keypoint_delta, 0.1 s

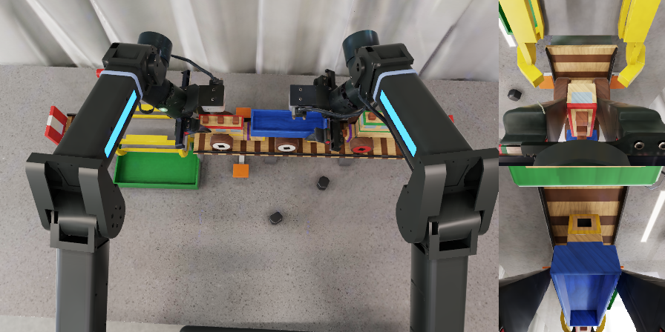R 122 710 343, -46 89 1, -4 0 -100, 65. L -99 715 348, 51 86 -2, 4 0 100, 31. Camera 845, -1 94 33, 100 1 0

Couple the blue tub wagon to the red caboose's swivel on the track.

R495498499491497503493496494 L505501500502499467504499530
